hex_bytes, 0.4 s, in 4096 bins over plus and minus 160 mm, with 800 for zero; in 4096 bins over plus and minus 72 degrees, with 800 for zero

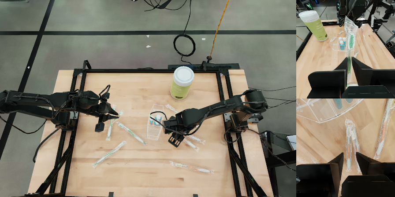R 154 963 240, 0 100 0, 59 0 80, 29. L -163 832 291, 79 62 -5, -7 0 -100, 8. Camera 1035, -2 91 42, 100 2 0

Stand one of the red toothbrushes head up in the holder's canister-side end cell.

8507FEA42805804817A93CCC80C9AF7EC9D27BFFFF
